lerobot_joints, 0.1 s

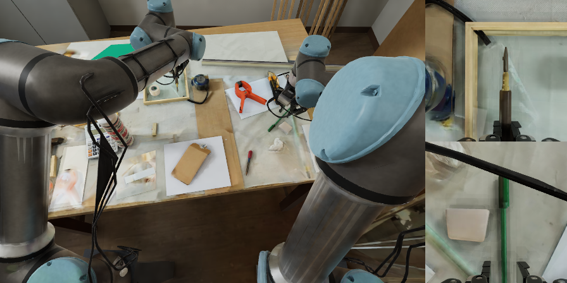R joints 81 -63 106 -133 -90 32, 591 -267 26, 1 0 -100, 66 75 0, 30. L joints 71 -43 68 -115 -90 -29, 768 185 34, 0 0 -100, -18 98 0, 12. Camera 65 -13 766, 46 3 -89, 4 -100 -2
{"right_j1.pos": 80.7, "right_j2.pos": -63.5, "right_j3.pos": 106.3, "right_j4.pos": -133.0, "right_j5.pos": -90.1, "right_j6.pos": 32.3, "right_grip.pos": 34, "left_j1.pos": 71.0, "left_j2.pos": -42.8, "left_j3.pos": 68.1, "left_j4.pos": -115.4, "left_j5.pos": -90.0, "left_j6.pos": -29.2, "left_grip.pos": 14}

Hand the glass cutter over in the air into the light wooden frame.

{"right_j1.pos": 80.8, "right_j2.pos": -62.9, "right_j3.pos": 106.4, "right_j4.pos": -133.3, "right_j5.pos": -90.2, "right_j6.pos": 32.0, "right_grip.pos": 34, "left_j1.pos": 70.9, "left_j2.pos": -42.6, "left_j3.pos": 68.5, "left_j4.pos": -115.9, "left_j5.pos": -90.0, "left_j6.pos": -29.2, "left_grip.pos": 0}
